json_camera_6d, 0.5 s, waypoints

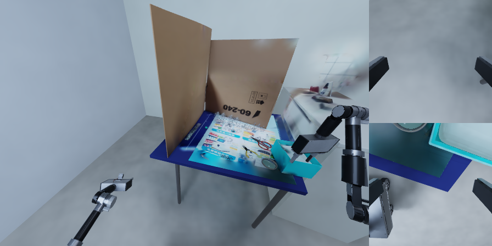R 615 198 632, -1 83 56, 100 -3 6, 82. L -423 404 859, -2 16 99, 100 1 2, 82. Base. Head 0 32. Camera 674, 0 -84 -54
{"right": {"position": [0.615, 0.198, 0.632], "rotation": [-0.066, -0.555, 0.829, 0.998, -0.032, 0.058], "gripper": 0.082}, "left": {"position": [-0.423, 0.404, 0.859], "rotation": [0.006, -0.987, 0.163, 1.000, 0.009, 0.022], "gripper": 0.082}, "base": [0.000, 0.000, 0.000], "head": [0.000, 0.556]}

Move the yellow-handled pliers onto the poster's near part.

{"right": {"position": [0.615, 0.198, 0.632], "rotation": [-0.065, -0.556, 0.829, 0.998, -0.032, 0.057], "gripper": 0.082}, "left": {"position": [-0.423, 0.404, 0.859], "rotation": [0.005, -0.987, 0.163, 1.000, 0.009, 0.022], "gripper": 0.082}, "base": [0.024, 0.006, 0.024], "head": [0.000, 0.556]}
